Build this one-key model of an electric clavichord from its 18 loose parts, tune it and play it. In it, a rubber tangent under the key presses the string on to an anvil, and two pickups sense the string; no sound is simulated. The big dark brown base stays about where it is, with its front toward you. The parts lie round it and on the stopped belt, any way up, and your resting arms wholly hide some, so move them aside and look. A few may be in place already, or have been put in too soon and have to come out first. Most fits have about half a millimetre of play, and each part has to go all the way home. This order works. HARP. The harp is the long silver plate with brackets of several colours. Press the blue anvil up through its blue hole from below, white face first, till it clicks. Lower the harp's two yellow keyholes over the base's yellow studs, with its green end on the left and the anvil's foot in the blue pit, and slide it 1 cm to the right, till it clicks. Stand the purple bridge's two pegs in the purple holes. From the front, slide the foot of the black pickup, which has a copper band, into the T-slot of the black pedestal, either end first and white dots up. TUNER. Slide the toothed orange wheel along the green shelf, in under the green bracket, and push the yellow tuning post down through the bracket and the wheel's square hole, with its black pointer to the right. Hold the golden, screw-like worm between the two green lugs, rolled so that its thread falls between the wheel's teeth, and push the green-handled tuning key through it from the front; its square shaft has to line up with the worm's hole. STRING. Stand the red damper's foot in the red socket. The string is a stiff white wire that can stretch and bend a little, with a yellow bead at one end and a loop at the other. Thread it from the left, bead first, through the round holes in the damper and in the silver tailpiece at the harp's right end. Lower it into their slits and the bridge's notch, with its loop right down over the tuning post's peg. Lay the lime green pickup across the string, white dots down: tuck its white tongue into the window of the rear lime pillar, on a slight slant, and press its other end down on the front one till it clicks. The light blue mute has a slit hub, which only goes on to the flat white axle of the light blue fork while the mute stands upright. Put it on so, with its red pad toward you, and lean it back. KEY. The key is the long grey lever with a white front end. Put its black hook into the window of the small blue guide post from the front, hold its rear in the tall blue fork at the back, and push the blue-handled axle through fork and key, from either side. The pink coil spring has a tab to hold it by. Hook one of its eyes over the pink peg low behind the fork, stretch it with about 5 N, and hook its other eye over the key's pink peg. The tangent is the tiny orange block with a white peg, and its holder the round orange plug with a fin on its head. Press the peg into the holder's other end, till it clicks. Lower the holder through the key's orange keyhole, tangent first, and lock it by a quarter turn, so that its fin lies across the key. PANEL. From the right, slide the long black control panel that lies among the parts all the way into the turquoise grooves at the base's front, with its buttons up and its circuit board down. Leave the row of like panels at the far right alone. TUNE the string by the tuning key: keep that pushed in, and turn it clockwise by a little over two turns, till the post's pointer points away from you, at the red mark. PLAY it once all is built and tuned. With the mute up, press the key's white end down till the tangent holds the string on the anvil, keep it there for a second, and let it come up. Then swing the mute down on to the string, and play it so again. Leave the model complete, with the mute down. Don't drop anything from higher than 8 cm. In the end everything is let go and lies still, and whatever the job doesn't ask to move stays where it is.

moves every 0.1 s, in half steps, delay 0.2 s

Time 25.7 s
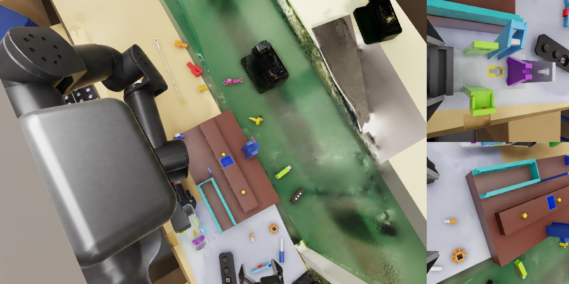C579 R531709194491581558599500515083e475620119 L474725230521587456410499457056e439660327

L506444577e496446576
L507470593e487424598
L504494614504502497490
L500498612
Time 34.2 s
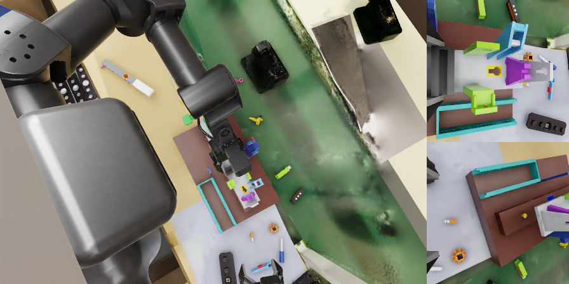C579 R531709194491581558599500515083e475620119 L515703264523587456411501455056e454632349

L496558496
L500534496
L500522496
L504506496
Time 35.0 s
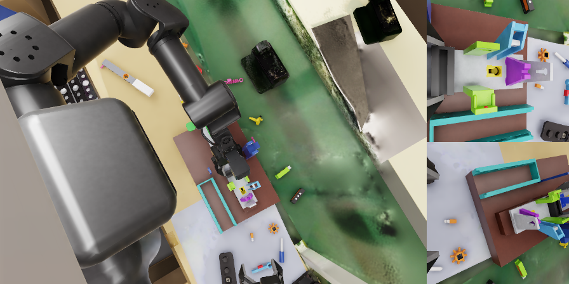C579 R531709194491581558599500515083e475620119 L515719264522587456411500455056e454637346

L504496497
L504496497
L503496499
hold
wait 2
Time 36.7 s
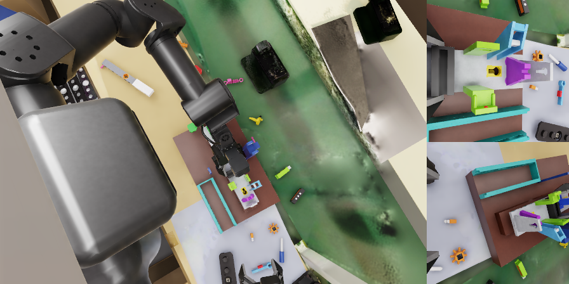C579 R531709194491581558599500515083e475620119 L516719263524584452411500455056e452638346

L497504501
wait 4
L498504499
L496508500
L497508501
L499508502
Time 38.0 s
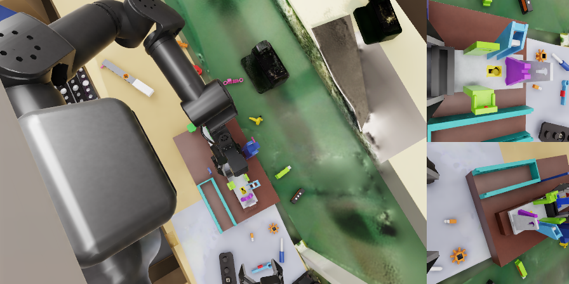C579 R531709194491581558599500515083e475620119 L515721264524584452411500455056e452638346

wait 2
L498502499
hold
L500504500
L500506500
L500508500
L500510500
L500508500
L500506500
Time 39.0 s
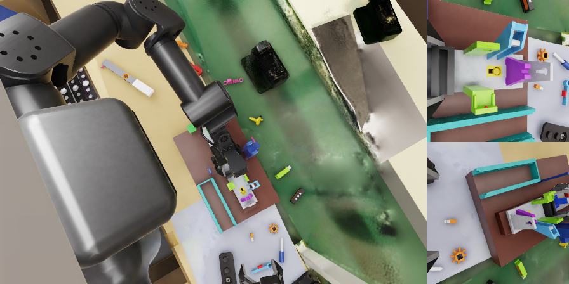C579 R531709194491581558599500515083e475620119 L515723263524584452411500455056e452639346

hold
hold
hold
hold
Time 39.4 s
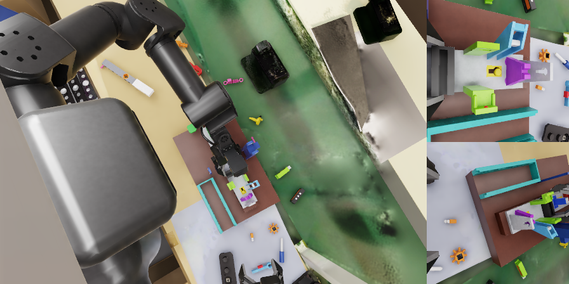C579 R531709194491581558599500515083e475620119 L516724264524584452411500455056e452639345

L498500499500500500514
L499500502502500501506
L496496509513500506506
L492492516521500511500
L496482516526500511500
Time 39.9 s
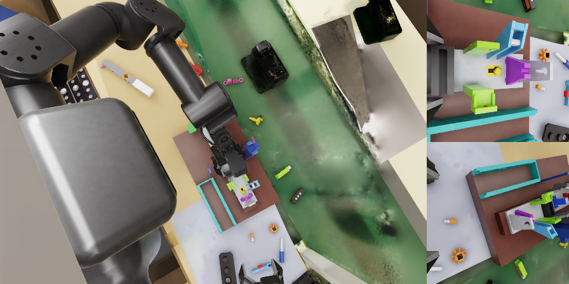C579 R531709194491581558599500515083e475620119 L515724264523586454411499455063e453639345

L495480520530500512500
L501484512522502509488
L506490505515502505488
L504500506507500504473
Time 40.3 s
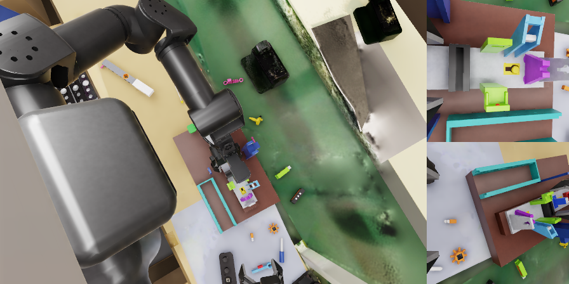C579 R531709194491581558599500515083e475620119 L512722268514594470411499455062e460638341

L506502501502500501479
L503504504502498501487
hold
hold
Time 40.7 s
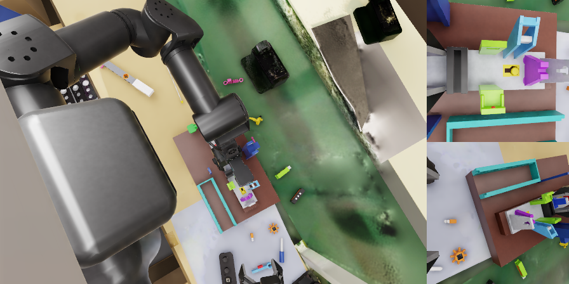C579 R531709194491581558599500515083e475620119 L513722268512596474411499455035e463637339

hold
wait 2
L503500499
L503500495
L502498492
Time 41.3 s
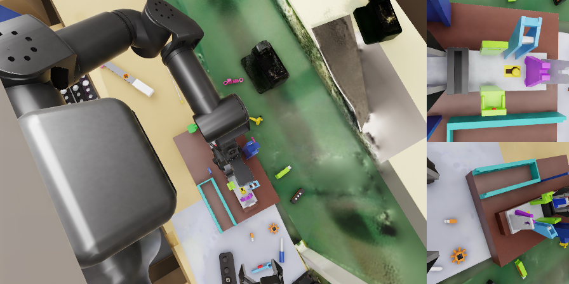C579 R531709194491581558599500515083e475620119 L513722268512596475411500455033e463638339

L503498490
L503500490
L501500489
L501498494
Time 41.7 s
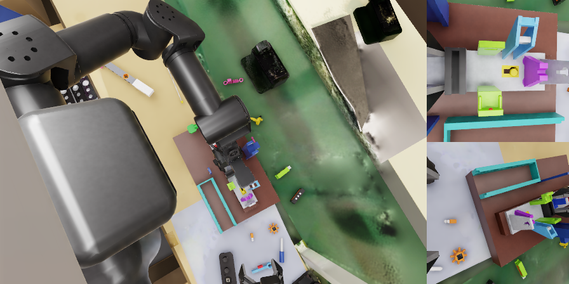C579 R531709194491581558599500515083e475620119 L514722267512596475411500455033e464638338

L502498496e507490504
L503498495e508488502
L504498496
L505498494
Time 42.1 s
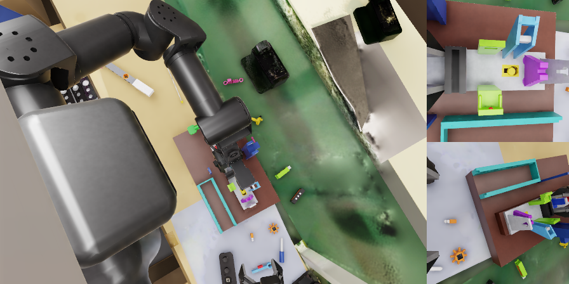C579 R531709194491581558599500515083e475620119 L514722266512596475411499454033e465638337

L504498493
L504498491
L507496490497502496500
L506496487
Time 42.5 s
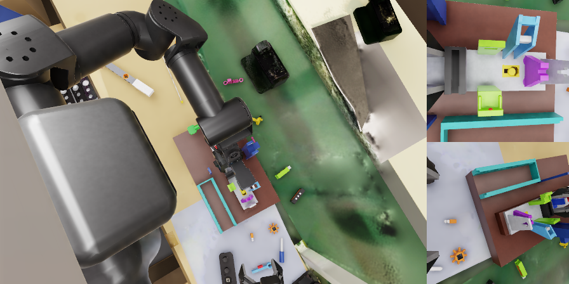C579 R531709194491581558599500515083e475620119 L514722266512596476411499454033e465637337

L507494486
L505494485
L506492483
L506492483e511492496
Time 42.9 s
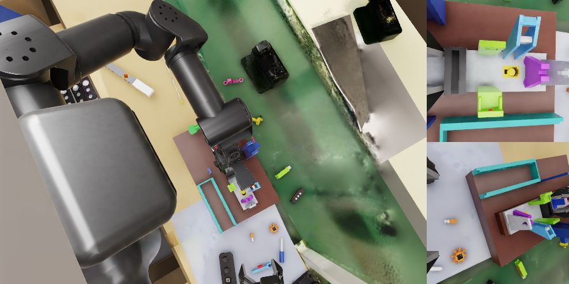C579 R531709194491581558599500515083e475620119 L514723266512596476411500455033e466637337

L506492483e510492498
L508492484
L506492483
L506494483
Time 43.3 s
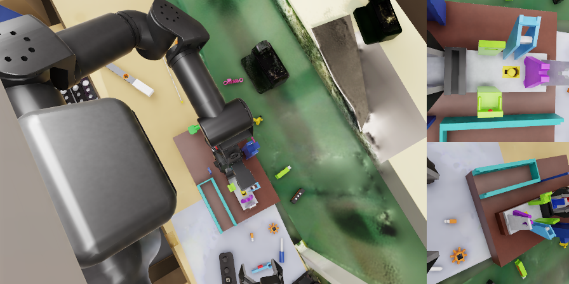C579 R531709194491581558599500515083e475620119 L514723266512596476411500454033e466636337

L506494483
L506492483
L506492483
L505494489
L503494495
L501496498
L500496496
L499496493
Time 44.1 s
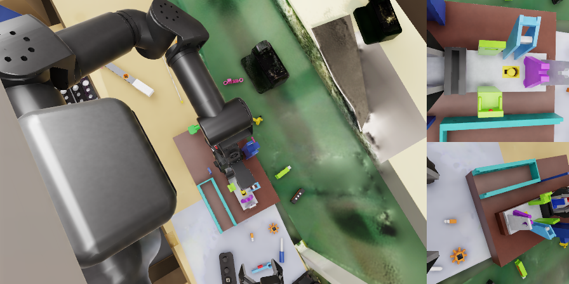C579 R531709194491581558599500515083e475620119 L514723266512596475411500455033e466636337

L502496492
L503496490
L505496489
L505496489
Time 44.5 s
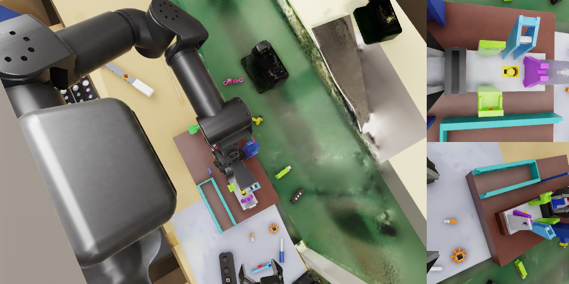C579 R531709194491581558599500515083e475620119 L514722266513596475411500455033e466636338

L506494487
L506494483
L507492481
L508492479
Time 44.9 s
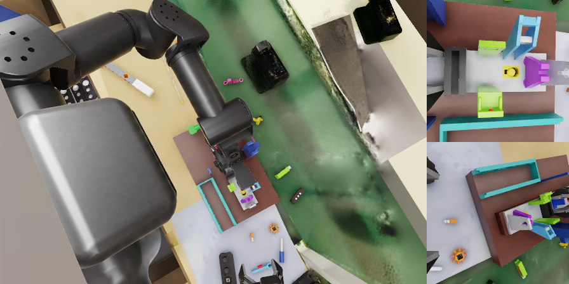C579 R531709194491581558599500515083e475620119 L514723266512596476411500455033e466636337

L508492479
L508492479495502497500
L507492481495502497500
L507490481495502497500
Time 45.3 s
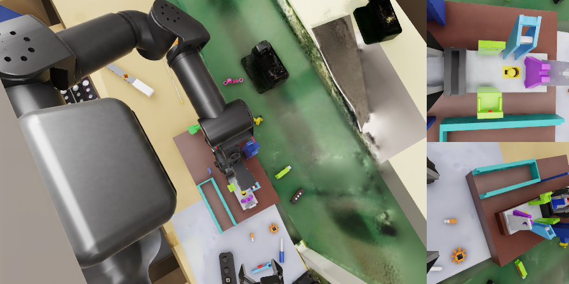C579 R531709194491581558599500515083e475620119 L514723266511597477411500454033e467636336

L507492481495502497500
L504494488
L503494490
L503494490
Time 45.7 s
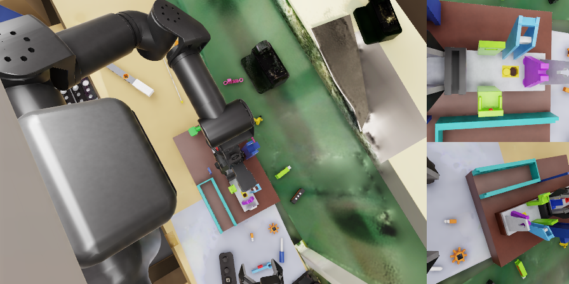C579 R531709194491581558599500515083e475620119 L515722265512596475411499455033e467636336

L503494490
L501496498
L497498505500500500500
L496488507
L496478509
L500464509
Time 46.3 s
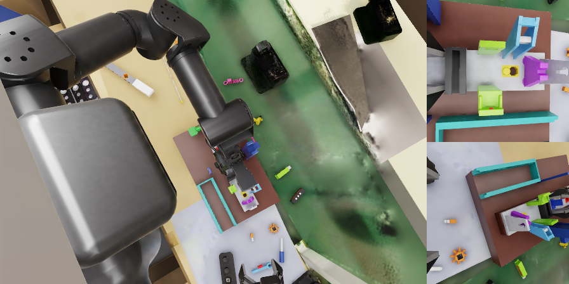C579 R531709194491581558599500515083e475620119 L514722265512596475411499455033e467636337

L500454509
L504450506
L504450506e511466514
L503468504e510472512
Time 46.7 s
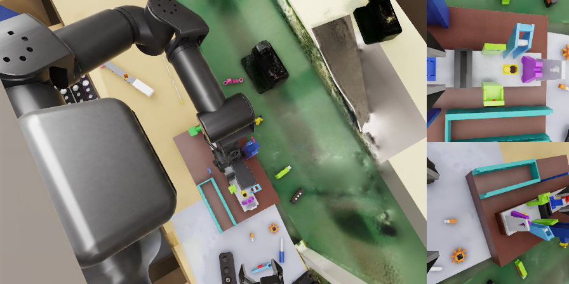C579 R531709194491581558599500515083e475620119 L513715266511596475411499455033e467633339

L507488508
hold
hold
hold
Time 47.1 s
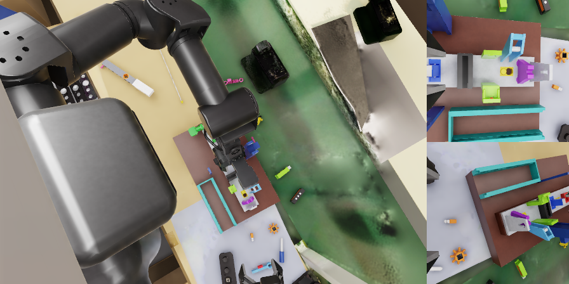C579 R531709194491581558599500515083e475620119 L514710267512596475411499455033e468630341

hold
R511506510491496496500 L488498519498498499500
R522512522482492491500 L476496535495496497500
R535516542474484485500 L459498564494494495500
R542520550466482483500 L446498581492492494500
R542516554470480485500 L431500602489488495500
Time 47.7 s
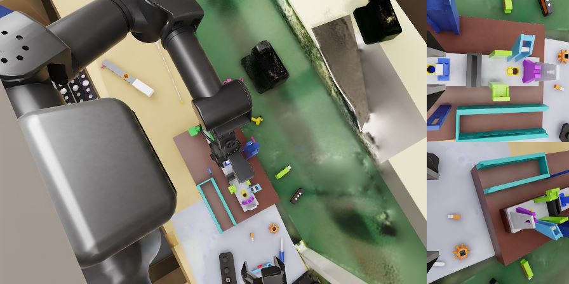C579 R534711196493587550598497518083e482619120 L511709271514595472411500453033e461628346

R539512551474480485500 L423500614488486492500
R542514546478482487500 L418502620490486493500
R547512554482482487500 L416502619489486495500e334436538
R561520571480478486500 L417502617489486495500
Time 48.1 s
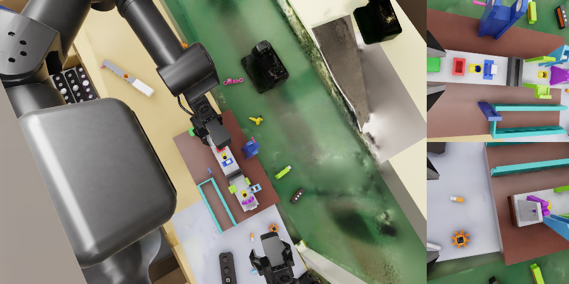C579 R541716204497596528595494531083e504621127 L498708290523591466415501448033e435621361

R572528585479472485500 L417504622489486495500
R584534600479468485512 L418504620487484494500
R592538606476464486512 L416506624489482495500
R587534599472466484511 L420508612491484496500
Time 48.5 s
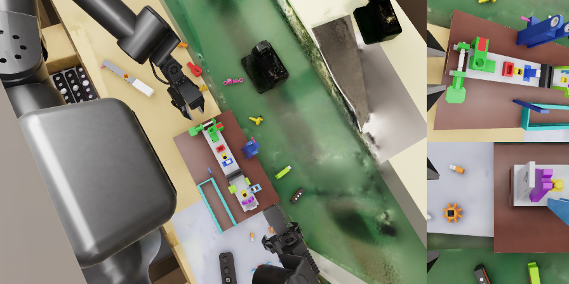C579 R553722216503599511587492549084e513637142 L483707312531586459419501442033e405609364

R581530589470468483505 L427508602491488496500
R563524571473474487500 L441506582493490496500
R552520557477480488500 L452508570496490498500
R537512538484488492500 L468504542496494498500
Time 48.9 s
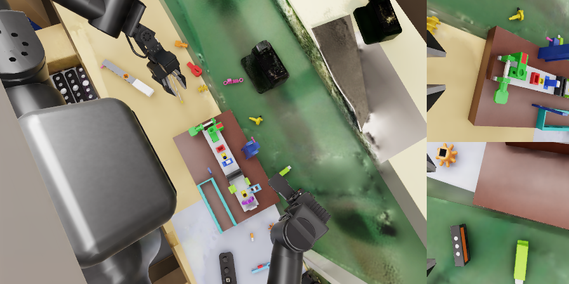C579 R569730233513599492572496569096e524647166 L470707333539580455424500435033e388602359

R521508526489492495500 L477504529
R512504513495496497500 L488502514
R502502505 L495504506
hold
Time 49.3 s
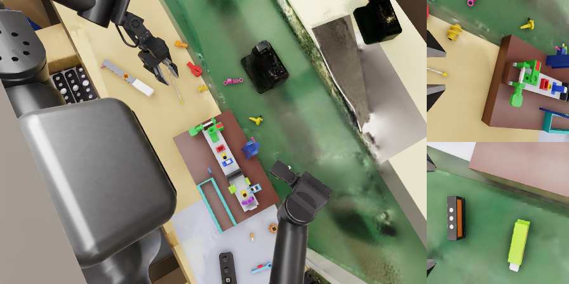C579 R576732240519597483566500575096e528648179 L464708341542579455426500432033e385600358

hold
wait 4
R502516501500500500487
R502530501500500500487
R502534501500500500489
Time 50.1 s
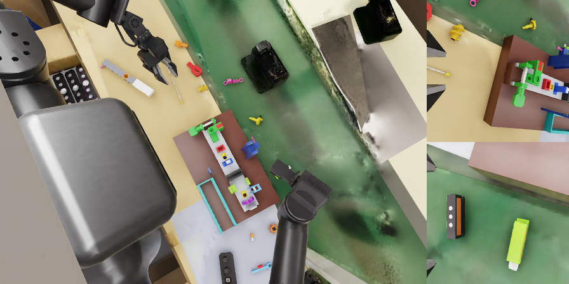C579 R576733240520597483566500575095e528648180 L464708341542579455427500432033e385600358

R497522501
R498518499499500502493
R500518500500500500494
R501518498500500500495
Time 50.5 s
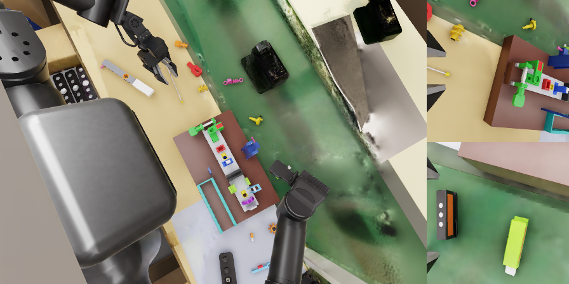C579 R577737241520597483566500575082e527649182 L464708341542579455427500432033e385600358

R500516500
R499518497
R498514499
R498510499
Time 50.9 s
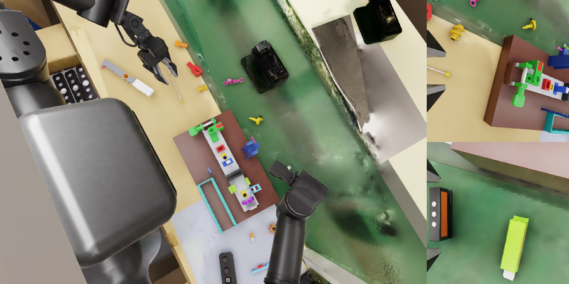C579 R577741240520597483566500575077e527650184 L464708341542579455427500432033e385600358

R498510499
R498506499500500500474
R498504499500500500474
R497502501500500500481
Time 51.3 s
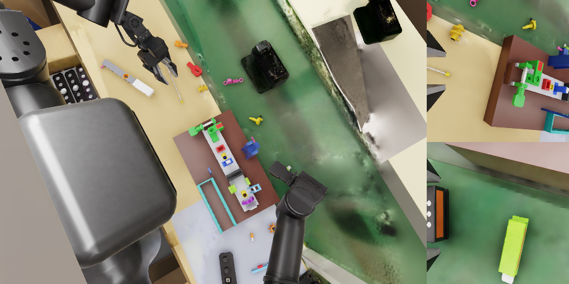C579 R577742240520597483566500575074e526650185 L464708341542579455427500432033e385600358

R498502499500500500488
R498502499500500500488
R498502499500500500488
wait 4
R498482499
R498460499
R504426502
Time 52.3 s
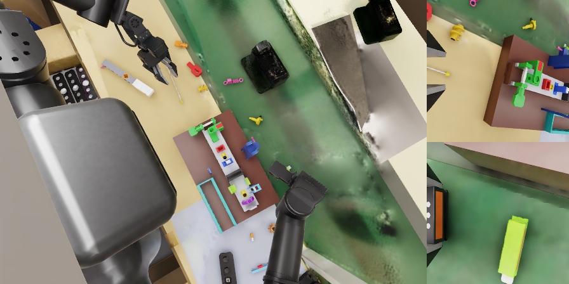C579 R577742240519597483566500575064e527650184 L464708341542579455427500432033e385600358

R507402504
R511378505
R509364504
R506360505504494497490
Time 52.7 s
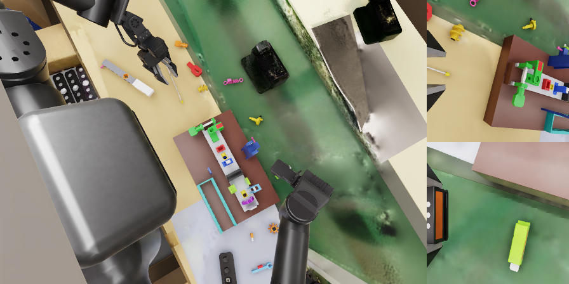C579 R576728240518597482566502575064e529646178 L464708341542579455427500432033e385600358

R499360506504490497490
R475400510502464496490
R454440515502442496490e517448453
R437474509500434500490e512452453
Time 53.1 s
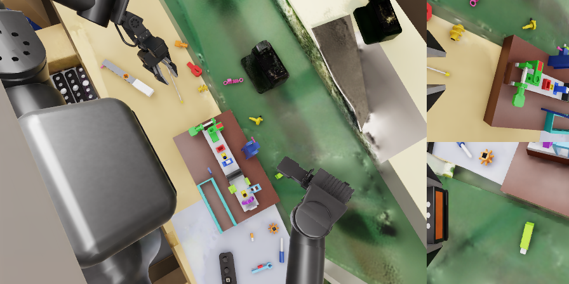C579 R574702240520597484560501580064e533639170 L464708341542579455427500432033e385600358

R440486508501432498490
R437494509501430498490
R435496510498430499490
R437494511498432499490
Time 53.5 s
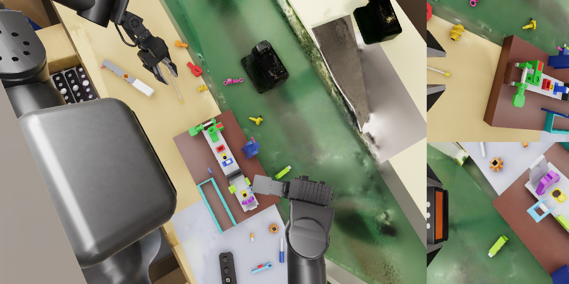C579 R562697243525597496516500599064e535631162 L464708341542579455427500432033e385600358

R438494512501432498490
R438494512501432498490
R438496512501432498490
R437494514501432498490
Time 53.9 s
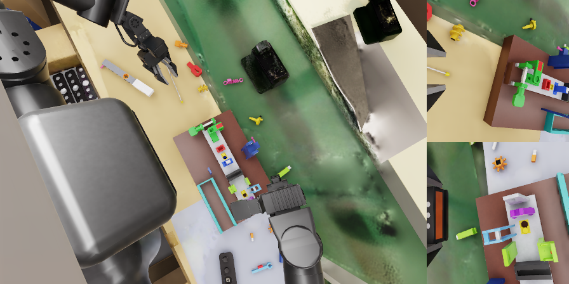C579 R547697246524597508466500594064e536627159 L464708341542579455427500432033e385600358

R437494511500432500490
R437494514500432500490
R438494516501432498490
R436494517501432498490
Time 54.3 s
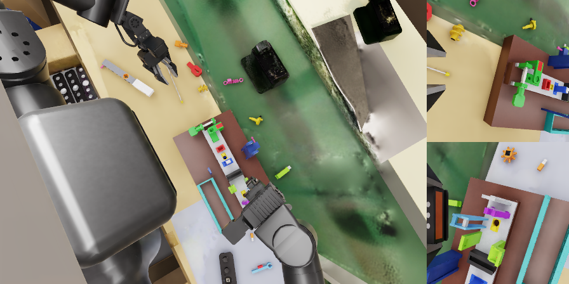C579 R534697248516597519425500566064e538625161 L464708341542579455427500432033e385600358

R435494514501432498490
R435494514503430499490
R435494514503430499490
R434494516501432498490
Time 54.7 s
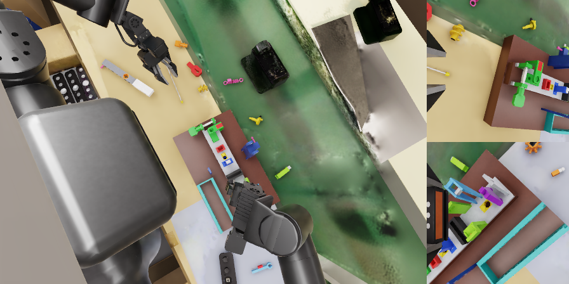C579 R520697250505597525402500521064e541625168 L464708341542579455427500432033e385600358

R432496515501430498490
R442516514501440498490
R452536512501450498490
R467562504499470502490e500506522
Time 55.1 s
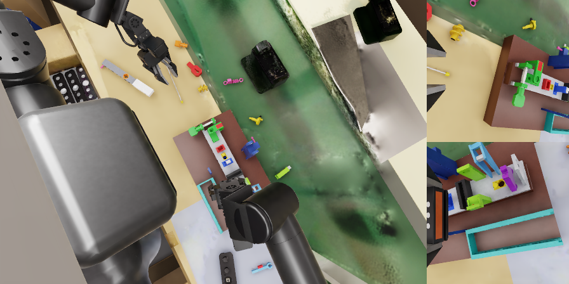C579 R507698253493597525404500473064e543627178 L464708341542579455427500432033e385600358

R480580499499486502490e500502509
R498578495
R498568495
R497546496
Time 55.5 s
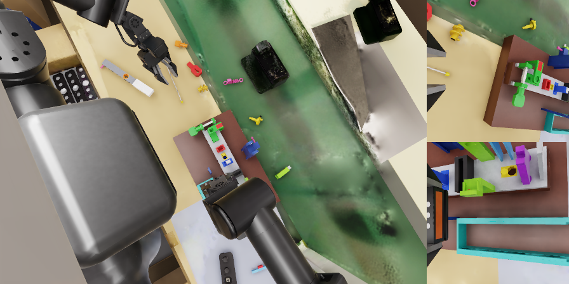C579 R501711254489597524411501455064e542629183 L464708341542579455427500432033e385600358

R498532495
R500514500
R500504500
hold
